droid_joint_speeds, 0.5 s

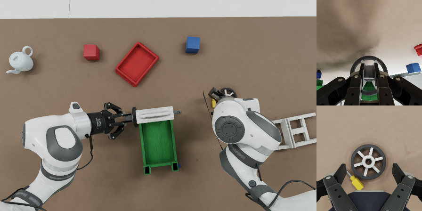R joints -2 10 21 -129 -47 143 94, 571 -268 47, 35 -29 -89, -62 -79 1, 87. L joints 23 8 -48 -135 -77 146 -47, 503 118 56, 17 -73 -67, 99 11 12, 21. Camera 454 0 873, 12 0 -99, -1 -100 0

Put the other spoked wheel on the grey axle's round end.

[0.01, 0.11, -0.05, 0.04, -0.11, 0.05, 0.07, 0.00, 0.00, 0.00, 0.00, 0.00, 0.00, 0.00, 0.00, 1.00]
